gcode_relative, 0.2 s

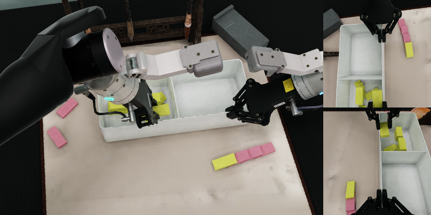R 490 -141 69, 0 76 -64, 100 0 0, 2. L 496 7 111, 12 -33 -94, -99 -5 -11, 19. Camera 161 35 804, 44 -6 -90, -13 -99 0

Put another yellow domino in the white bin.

T1 G91 G1 X0.0 Y0.0 Z0.0 A0.0 B0.0 C0.0 S0.0
T2 G91 G1 X13.8 Y14.2 Z0.0 A2.0 B-0.3 C-0.1 S5.2
